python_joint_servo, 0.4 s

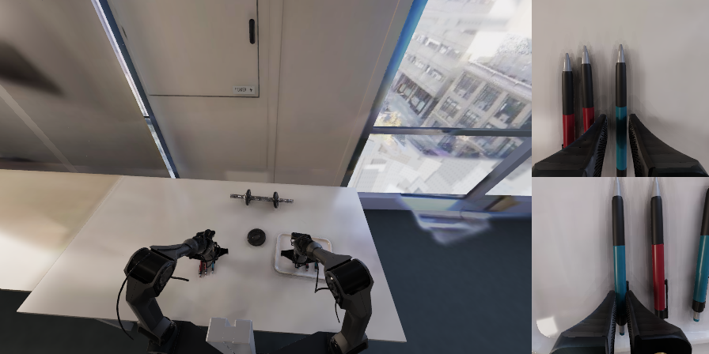R joints 26 105 -53 -7 37 39, 298 -177 21, 13 -5 -99, -14 -99 3, 9. L joints -21 101 -43 9 27 -40, 291 222 19, 19 6 -98, 21 -98 -2, 21. Camera -100 -42 952, 71 4 -71, 6 -100 1
right.servo_j([0.460, 1.838, -0.929, -0.123, 0.642, 0.683])
right.gripper.move(0.009)
left.servo_j([-0.363, 1.770, -0.759, 0.158, 0.472, -0.691])
left.gripper.move(0.021)

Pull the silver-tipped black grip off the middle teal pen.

right.servo_j([0.466, 1.673, -0.838, 0.091, 0.581, 0.678])
right.gripper.move(0.000)
left.servo_j([-0.428, 1.671, -0.875, -0.064, 0.659, -0.404])
left.gripper.move(0.030)
